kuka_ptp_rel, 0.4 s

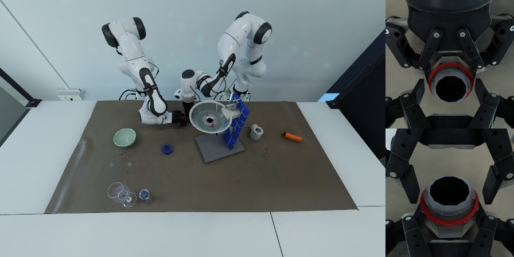R joints 5 14 18 -140 79 117 -151, 327 -38 17, -34 84 -42, 93 37 -1, 67. L joints -34 10 -25 -124 5 134 11, 329 -38 44, 0 -1 -100, -94 -35 1, 78. Camera 1044 -33 878, -59 3 -81, 2 100 2

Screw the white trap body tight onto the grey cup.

R: GRIP(27.1)
L: PTP_REL {A1 -0.03, A2 0.06, A3 0.01, A4 0.04, A5 0.04, A6 0.01, A7 -0.04}
L: GRIP(77.6)
